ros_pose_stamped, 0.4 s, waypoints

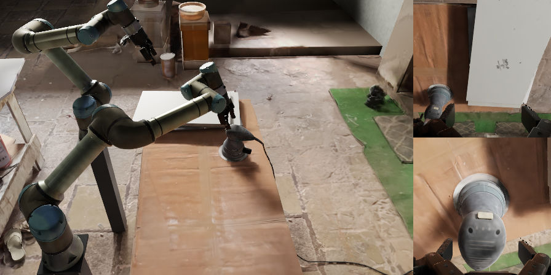R 731 186 180, 37 -17 -91, 41 91 0, 87. L 376 416 423, 47 2 -88, 1 100 3, 88. Camera 495 -1094 1212, 7 75 -65, 100 -9 0
right_pose: {position: {x: 0.7307, y: 0.1863, z: 0.1805}, orientation: {x: 0.205, y: 0.956, z: -0.043, w: 0.203}}
right_gripper: {position: 0.0869}
left_pose: {position: {x: 0.3758, y: 0.4163, z: 0.4231}, orientation: {x: 0.006, y: 0.970, z: 0.013, w: 0.242}}
left_gripper: {position: 0.0876}

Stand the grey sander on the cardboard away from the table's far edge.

right_pose: {position: {x: 0.7453, y: 0.1768, z: 0.1416}, orientation: {x: 0.206, y: 0.956, z: -0.044, w: 0.203}}
right_gripper: {position: 0.0876}
